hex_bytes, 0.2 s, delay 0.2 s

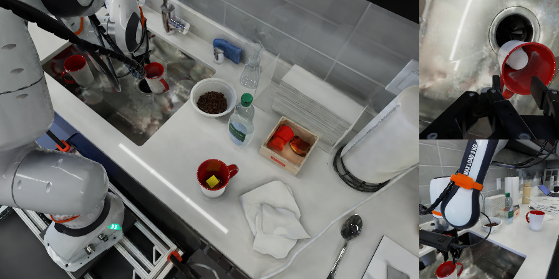R -236 820 716, 2 99 10, 28 -10 96, 40. Camera 822, 1 90 45, 100 -1 0

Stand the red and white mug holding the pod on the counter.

8058018088008008008B6
